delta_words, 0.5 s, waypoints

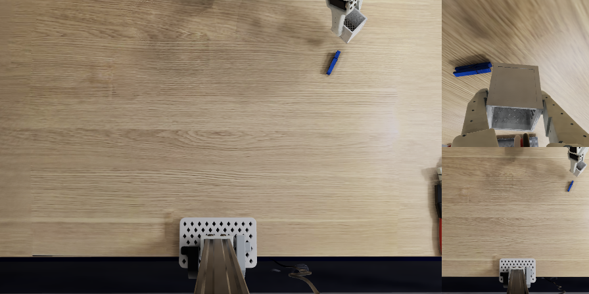R 230 714 344, 33 92 -22, 65 -6 76, 39. Camera 777, 1 99 16, 100 -1 0

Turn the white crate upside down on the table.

R left 2 down 2 away 1 tipnear 7 ccw 17 tipleft 3 close 39
